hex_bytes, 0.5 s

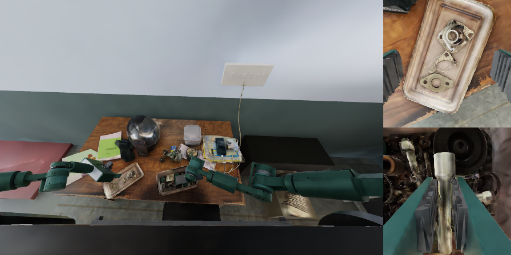R -23 849 238, -6 96 26, 98 1 20, 13. L -461 750 244, 13 96 23, 85 1 -52, 75. Base. Camera 904, 0 79 61, 100 0 0

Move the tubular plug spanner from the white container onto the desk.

8567FE6FF7FB808810F5A8008008008008008000D2800800800
